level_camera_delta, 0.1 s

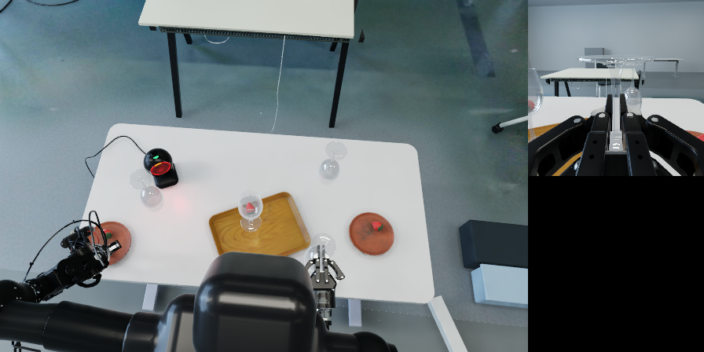R 187 1114 329, 2 -14 99, 100 0 -2, 10. L -483 1213 340, -23 91 34, 83 0 56, 62. Camera 1293, 2 89 45, 100 -2 0

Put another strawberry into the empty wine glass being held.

R500500499500500500490 L501502500500501500501
